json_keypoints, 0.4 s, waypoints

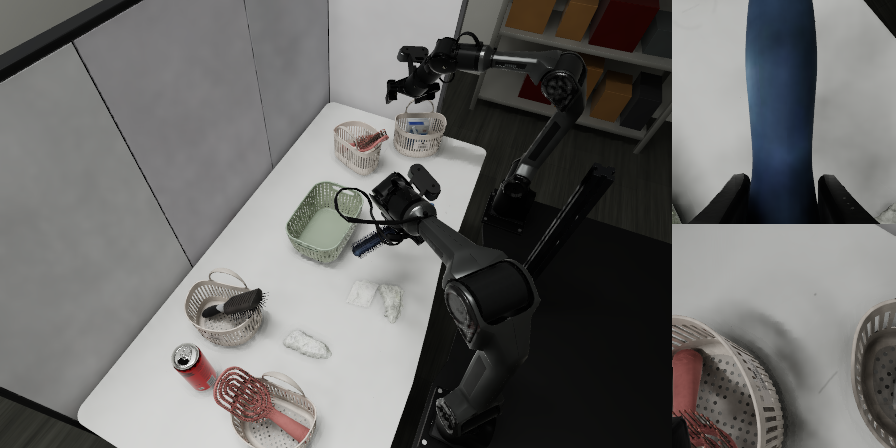R 362 -406 224, 43 -35 -83, -78 -60 -15, 82. L 224 -8 191, -6 -47 -88, -84 50 -21, 23. Camera 137 558 897, 25 -56 -79, -91 -41 0
{"right": {"points": [309.9, -363.8, 323.8, 401.7, -374.9, 231.8, 321.5, -436.6, 216.1]}, "left": {"points": [232.2, 48.9, 296.2, 206.2, 3.3, 186.2, 242.6, -18.4, 195.1]}}

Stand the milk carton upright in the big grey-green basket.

{"right": {"points": [290.4, -385.3, 292.3, 373.6, -406.0, 193.8, 288.0, -462.6, 187.1]}, "left": {"points": [221.9, 47.1, 299.1, 212.0, 6.6, 186.2, 226.9, -5.8, 191.1]}}
